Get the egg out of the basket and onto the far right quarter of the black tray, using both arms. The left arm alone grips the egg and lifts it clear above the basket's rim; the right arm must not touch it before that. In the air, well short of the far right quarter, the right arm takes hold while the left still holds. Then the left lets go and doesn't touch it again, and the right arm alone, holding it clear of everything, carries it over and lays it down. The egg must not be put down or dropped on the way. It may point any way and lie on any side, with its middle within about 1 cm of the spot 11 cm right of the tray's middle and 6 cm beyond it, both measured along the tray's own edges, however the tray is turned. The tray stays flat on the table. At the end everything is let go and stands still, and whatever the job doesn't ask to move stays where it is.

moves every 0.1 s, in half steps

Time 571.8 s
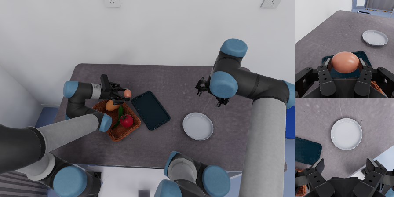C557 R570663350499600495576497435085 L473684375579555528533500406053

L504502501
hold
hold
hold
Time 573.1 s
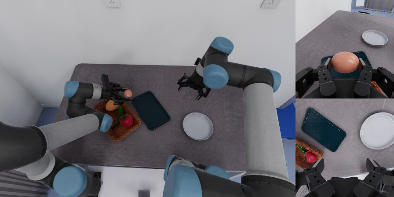C557 R545670363471596493590524463085 L474684375579555527532500405053

R284528579512432569500
R270526570513432573500
R246524565517430580500
R298518549513444565500
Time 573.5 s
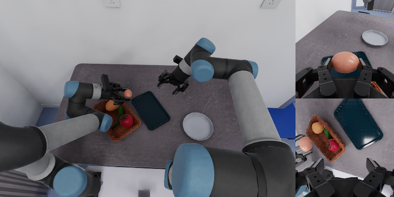C557 R518673372447584486585552490085 L474684375579555527532500405053

R294516541514448567500
R304514531515454564500
R309512525515458562500
R328510519514464556500
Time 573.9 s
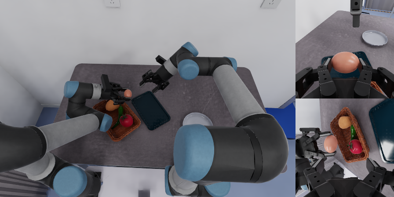C557 R495675376430568478568573510085 L474684375579555527533500405053

R366508514510472543500
R410504509507482529500
R446502507504490518500
R472500505502494510500
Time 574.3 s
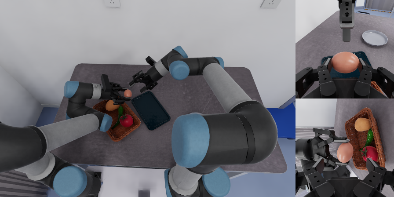C557 R482676377423558473555581517085 L474684375579555527533500405053

R486500503
R492498502
R494498501
R496498501
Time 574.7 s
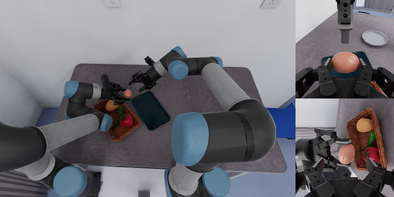C557 R481676378423557473554582518085 L474684375579555527533500405053

hold
hold
hold
hold
R502500500500502500483 L506494501
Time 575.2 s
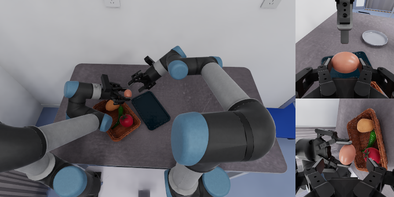C557 R480676378423557473554582519085 L474684375579555527533500405053

R502500500500502500483 L513490503
R502500500500502500483 L518484506
L520484506
R502500500500500500492 L522482505
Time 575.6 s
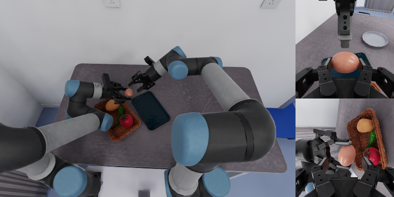C557 R480676378422557473554582518068 L475683376579555527533500405053

L520484506
L520484506
L518486506
L517488504
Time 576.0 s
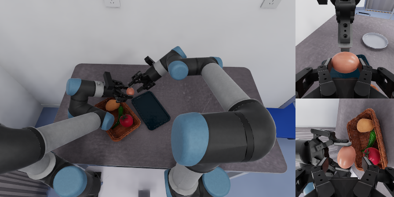C557 R480676378422557473554582518068 L477681377579555528533500405053

L515488505
L513490503
L513490503
L511492502
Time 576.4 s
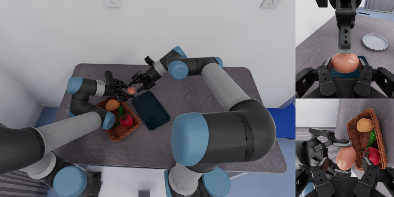C557 R481676377422557473554582518068 L479680377579555528533500405053

L511492502
L509494502
L509494502
L509494502
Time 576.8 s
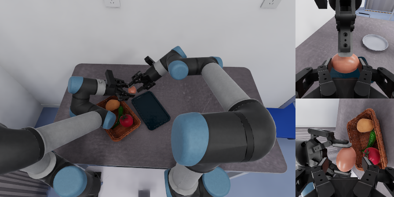C557 R481676378422557473554582518068 L480679378579555528533500405053

L509494502
L508494500
L508494500
L508494500
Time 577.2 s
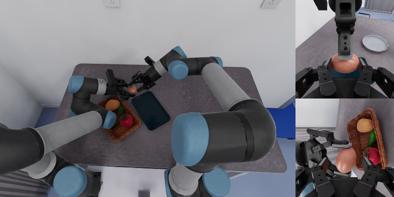C557 R481676378422557473554582518068 L481678378579555528533500405053

L508494500
L509494502
L507494502
L507496502
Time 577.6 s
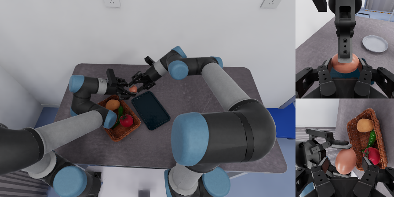C557 R481676378422557473554582518068 L481677378579555528533500405053

L506496501
L504498499
hold
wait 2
R500500500500500500460
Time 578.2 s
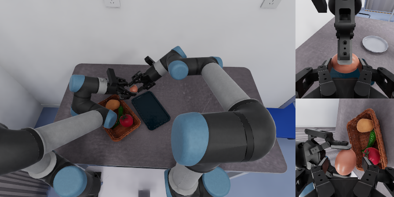C557 R481676378422557473554582518068 L482677378579555527533500405053

R500500500500500500460
R500500500500500500460
hold
R500500500500500500460
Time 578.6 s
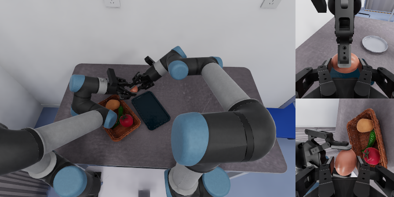C557 R481676378422557473554582518043 L482677378579555527533500405053

R500500500500500500460
R500500500500500500460
R500500500500500500460
R500500500500500500460
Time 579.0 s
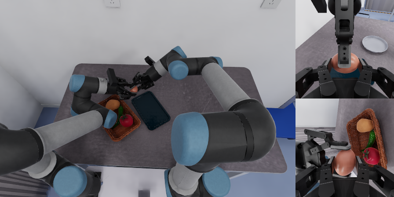C557 R481676378423557473554582518040 L482677378579555527533500405053

hold
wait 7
L500500500500500500532
L500500500500500500532
L500500500500500500532
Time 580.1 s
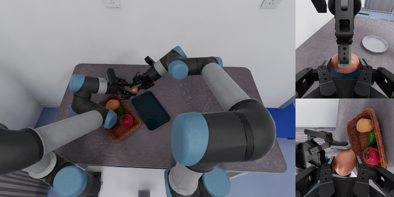C557 R481676378423557473554582518040 L482677378579555527533500405053

L498500500500500500532
L485488495500500500531
L469476489500500500516
L440450480
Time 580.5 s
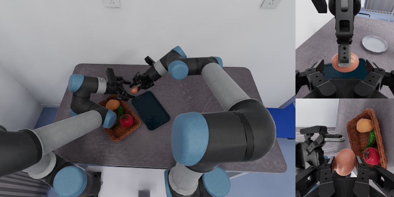C557 R481676378423557473554582518040 L480676377579555527533500405084

L417430473
L408418469
L406412467
L421424472
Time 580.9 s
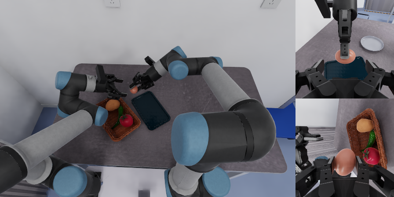C557 R481676378423557473554582518040 L470667374579555527533500405084

L439438478
L459458485
L475474492
L486486495
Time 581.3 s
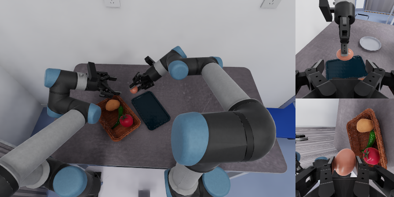C557 R481676378423557473554582518040 L465661372579555527533500405084

L493494498
L496496499
hold
hold
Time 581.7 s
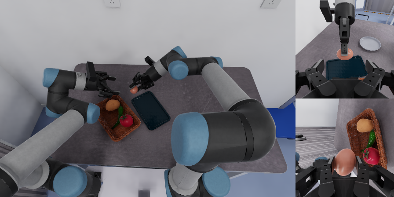C557 R481676378423557473554582518040 L464660372579555527533500405084

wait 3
R500502500
R502506500497502497490
R505512497494504493490
R509522494491508488490
R512532491486512483490
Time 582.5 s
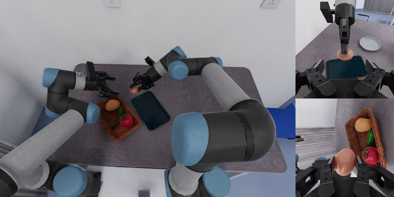C557 R481677378423558473556581516040 L464660372579555527533500405084

R516542490480514478490
R521548487477518475490
R525556486474522469490
R529564483471526466490
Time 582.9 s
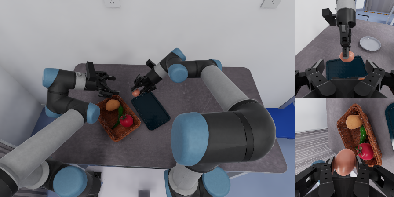C557 R484683376428563473565576504040 L464660372579555527533500405084

R533570482470532462490
R537576481467536458490
R541580482466540455490
R545582481466544453490
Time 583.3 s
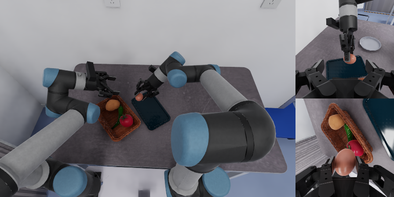C557 R488692375435571473576563485040 L464660372579555527533500405084

R549584482467548450490
R554586483469554448490
R557586482469558448490
R560584484471562447490
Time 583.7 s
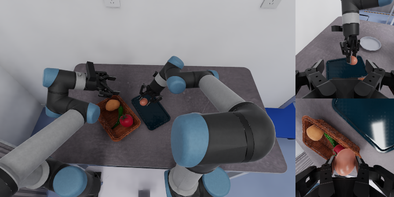C557 R493701373444579475581545463040 L464660372579555527533500405084

R562582485473566447490
R565578487477568446490
R565576487479572447490
R567572488483572448490
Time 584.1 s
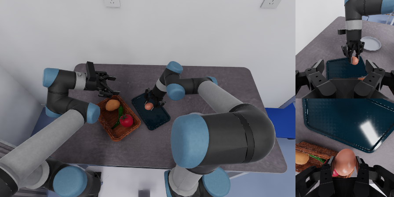C557 R501711371457588479575522438040 L464660372579555527533500405084

R567568488486574450490
R568564490488576451490
R568558490491576455490
R566552490496576456490
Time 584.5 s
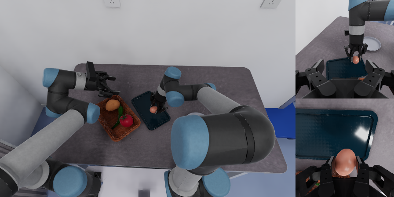C557 R510720370472595485551502414040 L464660372579555527533500405084

R564548491498574459490
R562542491501572463490
R560538492504568466490
R556532493505566468490
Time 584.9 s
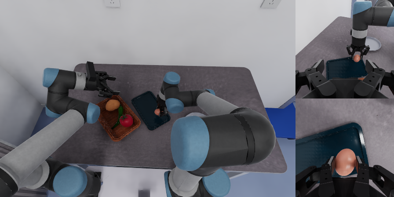C557 R518726369484598492523495403040 L464660372579555527533500405084

R552528494506562472490
R548522495506556474490
R542518494507550478490
R538514495508544482490
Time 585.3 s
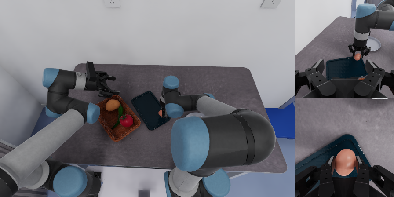C557 R523729368493600496501496400040 L464660372579555527533500405084

R530512495506536484490
R524508496507528488490
R518506498504520491490
R510502498503514495490
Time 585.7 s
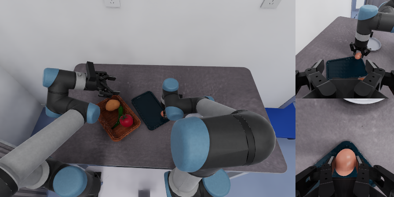C557 R526730368499600499486499401040 L464660372579555527533500405084

R506500499503508497490
hold
hold
hold
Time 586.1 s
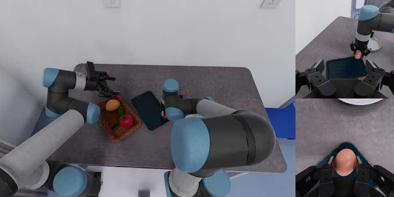C557 R527731368500600500483500401040 L464660372579555527533500405084

hold
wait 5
R502502500
R504502499
R506504499
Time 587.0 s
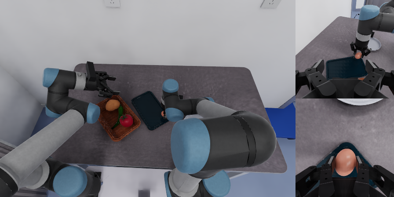C557 R527730368500600500483500401040 L464660372579555527533500405084

R506504499
R508504498
R508504498
R510504498
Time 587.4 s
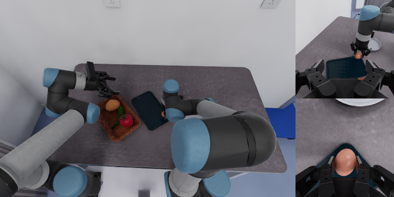C557 R528731367500600500483500401040 L464660372579555527533500405084

R510504500
R510504500
R510504500
R508504500
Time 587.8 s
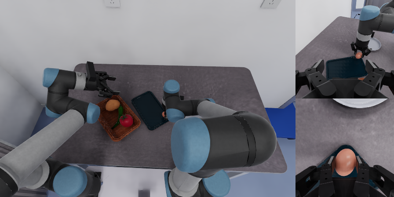C557 R529731367500600500483500401040 L464660372579555527533500405084

R508506500
R508506500
R508506498
R508508498
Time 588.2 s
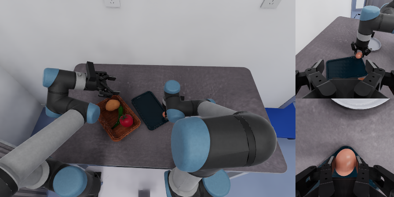C557 R529732367500600501483501401040 L464660372579555527533500405084

R508508498
R506508499
R506510501
R504510501
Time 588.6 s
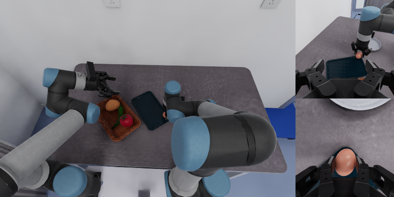C557 R530732367500600501483501401040 L464660372579555527533500405084

R504510501
R502510500
R502510500
R502510500
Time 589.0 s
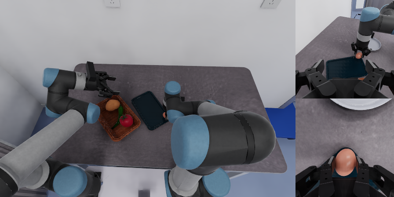C557 R530733367500600501483501401040 L464660372579555527533500405084

R502510500
R502510500
R502510500
R502512500
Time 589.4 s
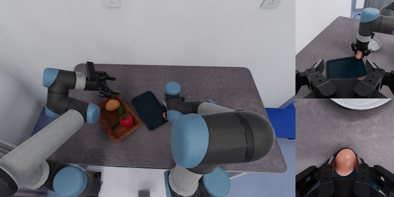C557 R530734367500600501483501401040 L464660372579555527533500405084

R502510500
R502510500
R502510500
R500500500
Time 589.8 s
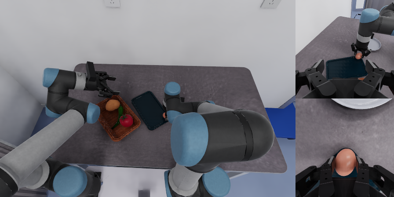C557 R530734367500600501483501401040 L464660372579555527533500405084

hold
R500498498
R500496500
hold
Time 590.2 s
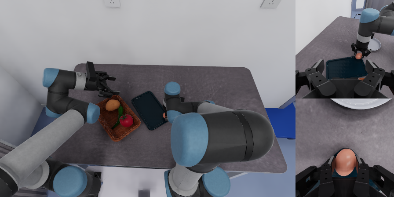C557 R530734367500600501483501401040 L464660372579555527533500405084

R500496502500500500527
R500496502502500500527
R500496502502500500527
R500496502502500500527
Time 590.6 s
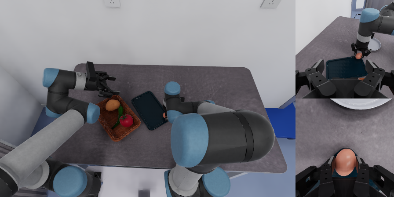C557 R530734367500600501483501401048 L464660372579555527533500405084

R500480502500500500527
R500462500500500500512
R500424500
R500392500
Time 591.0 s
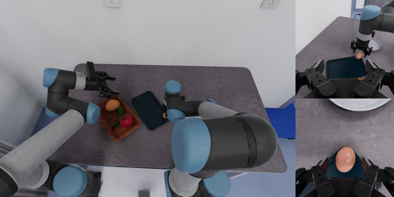C557 R530730367500600501483501401067 L464660372579555527533500405084

R500374500
R500368500
R500388500
R500410500
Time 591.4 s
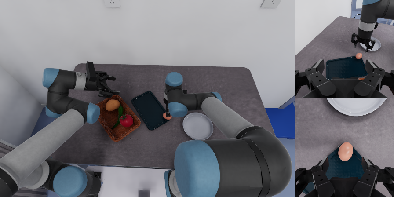C557 R530717367500600501483501401067 L464660372579555527533500405084

R500440500
R500464500
R500480502
R500490502
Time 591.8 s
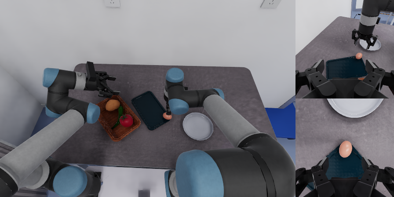C557 R530710367500600501483501401067 L464660372579555527533500405084

R500496502
hold
hold
hold
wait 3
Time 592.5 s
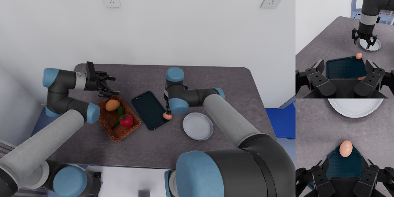C557 R530709367500600501483501401067 L464660372579555527533500405084

hold
hold
hold
hold
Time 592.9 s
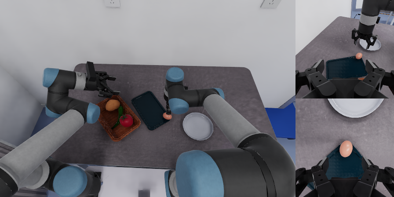C557 R530709367500600501483501401067 L464660372579555527533500405084

hold
hold
hold
hold
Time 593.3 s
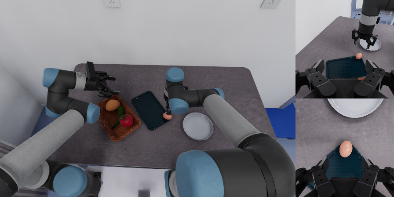C557 R530709367500600501483501401067 L464660372579555527533500405084

hold
hold
hold
hold
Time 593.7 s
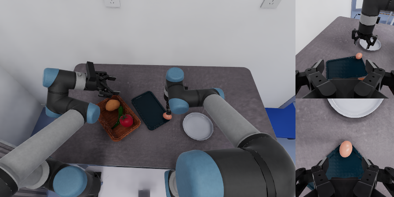C557 R530709367500600501483501401067 L464660372579555527533500405084

done
